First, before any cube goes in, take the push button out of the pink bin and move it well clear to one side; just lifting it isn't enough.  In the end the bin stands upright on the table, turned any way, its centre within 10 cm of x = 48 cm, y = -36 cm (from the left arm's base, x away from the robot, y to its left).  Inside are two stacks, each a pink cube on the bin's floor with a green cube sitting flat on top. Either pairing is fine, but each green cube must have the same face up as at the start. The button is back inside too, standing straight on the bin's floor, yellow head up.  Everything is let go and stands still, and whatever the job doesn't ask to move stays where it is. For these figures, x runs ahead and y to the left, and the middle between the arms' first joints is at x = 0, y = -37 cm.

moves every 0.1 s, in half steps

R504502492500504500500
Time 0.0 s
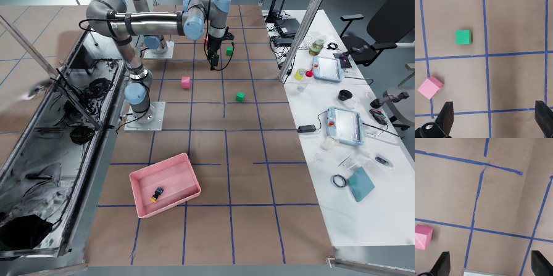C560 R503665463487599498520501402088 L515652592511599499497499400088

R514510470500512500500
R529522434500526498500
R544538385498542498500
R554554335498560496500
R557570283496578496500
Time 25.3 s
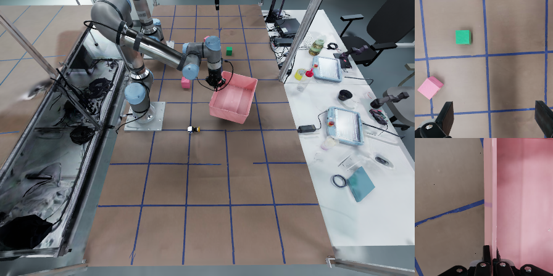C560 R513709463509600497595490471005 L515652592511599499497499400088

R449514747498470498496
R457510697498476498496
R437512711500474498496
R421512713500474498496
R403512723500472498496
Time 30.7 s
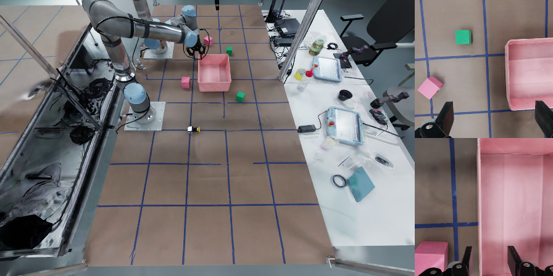C560 R482704533513599500599487501043 L515652592511599499497499400088

R522322470492500518536
R522360470492500518536
R535368448498500520536
R547374429504500520526
R561378403506500516511
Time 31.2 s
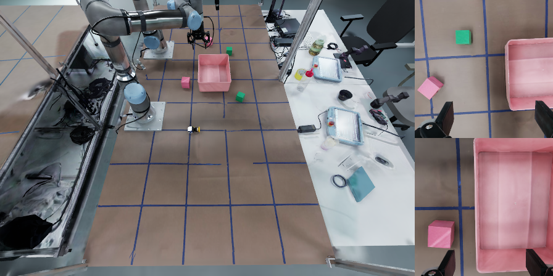C560 R486682527503600498600497502079 L515652592511599499497499400088

R570378385506500510500
R557406405504500506500
R557408397
R558408391
R560400375
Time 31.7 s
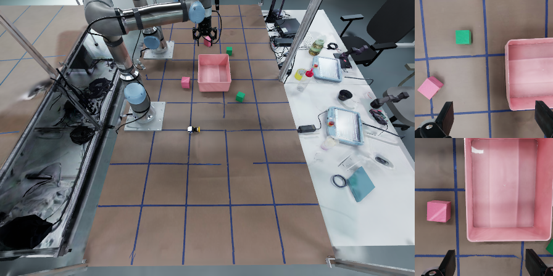C560 R496667512499600500600501502078 L515652592511599499497499400088

R562392363
R546416391
R542412387
R540410381
R531428406
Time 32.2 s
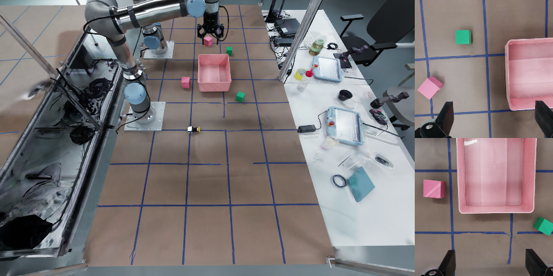C560 R503653494499600500600501502078 L515652592511599499497499400088

R521448432
R511468460
R506484480
R502492492
hold
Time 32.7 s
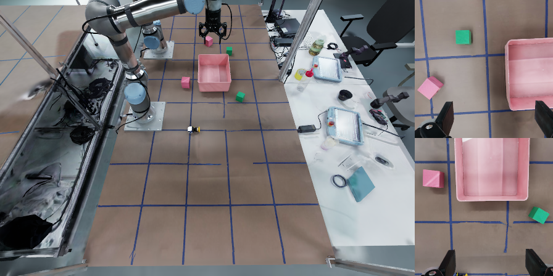C560 R505648486499600500600501502078 L515652592511599499497499400088

R498504506
R498506508
R498506508
R498506508
R500504506
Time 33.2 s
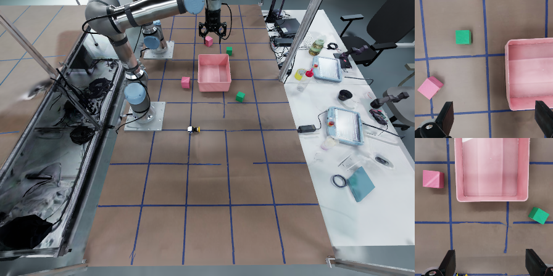C560 R505648487500600500600500502078 L515652592511599499497499400088

hold
hold
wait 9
L504514510500496500500
L517552538500486502500
L531608578498470504500
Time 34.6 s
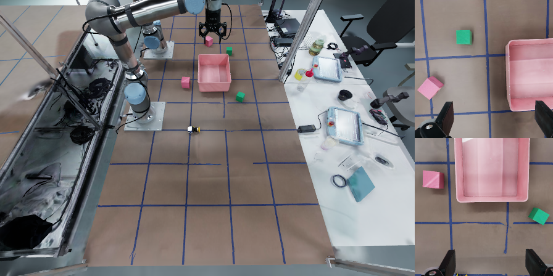C560 R505648487500600500600500502078 L516652593511599499498499400088

L538674625498452506500
L532736672498434510500
L520700646498444508500
L496732666498436508500
L490672622498452506500
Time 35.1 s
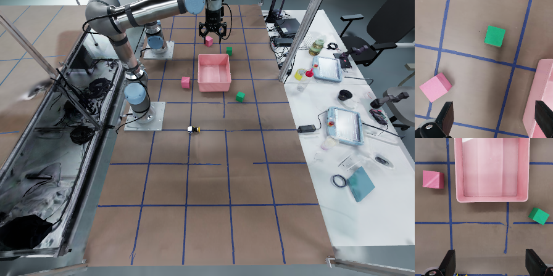C560 R505648487500600500600500502078 L520683615507600500527498404088

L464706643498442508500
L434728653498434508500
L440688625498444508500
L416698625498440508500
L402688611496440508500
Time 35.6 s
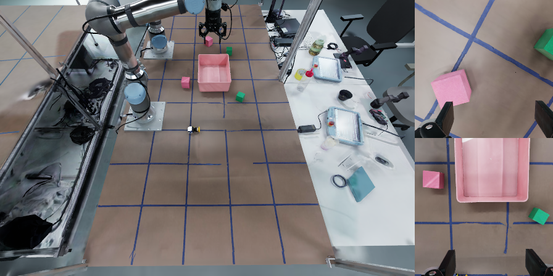C560 R505648487500600500600500502078 L513712635503600501555499416088

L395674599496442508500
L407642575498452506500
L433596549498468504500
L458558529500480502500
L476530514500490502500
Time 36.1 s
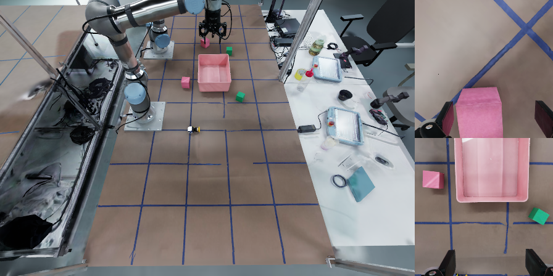C560 R505648487500600500600500502078 L501732645500600500572500430088

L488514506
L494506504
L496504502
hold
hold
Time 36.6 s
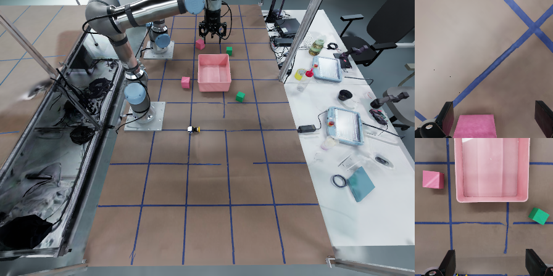C560 R505648487500600500600500502078 L500733646500600500573500431088

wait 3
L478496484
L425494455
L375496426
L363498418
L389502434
